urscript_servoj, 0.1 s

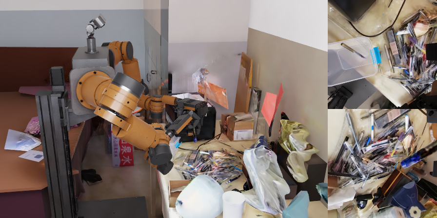R joints 145 -104 -52 31 -32 -98 -52, 458 -17 217, 67 8 -74, -74 20 -65, 12, tips -99 -82 140, -88 -102 140, -55 -104 133, -37 -90 43, -19 -109 34. L joints -98 -86 -63 90 -106 14 -92, 462 44 223, -11 -34 -93, 99 -4 -11, 4, tips -101 83 139, -90 104 139, -48 92 126, -37 90 42, -18 109 36. Camera 32 -1706 984, 13 93 -34, 99 -14 0
servoj([2.5296, -1.8168, -0.9139, 0.5432, -0.5527, -1.7065, -0.9048]) # right
rq_move(235) # right
set_thumb([-0.099, -0.082, 0.140]) # right
set_index([-0.088, -0.102, 0.140]) # right
set_middle([-0.055, -0.104, 0.133]) # right
set_ring([-0.037, -0.090, 0.043]) # right
set_little([-0.019, -0.109, 0.034]) # right
servoj([-1.7138, -1.5066, -1.0996, 1.5663, -1.8459, 0.2414, -1.6002]) # left
rq_move(248) # left
set_thumb([-0.101, 0.083, 0.139]) # left
set_index([-0.090, 0.104, 0.139]) # left
set_middle([-0.048, 0.092, 0.126]) # left
set_ring([-0.037, 0.090, 0.042]) # left
set_little([-0.018, 0.109, 0.036]) # left

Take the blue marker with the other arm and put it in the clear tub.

rq_move(202) # right
set_thumb([-0.098, -0.079, 0.144]) # right
set_index([-0.093, -0.111, 0.149]) # right
set_middle([-0.068, -0.125, 0.145]) # right
rq_move(250) # left
set_index([-0.090, 0.104, 0.138]) # left
set_ring([-0.037, 0.091, 0.042]) # left
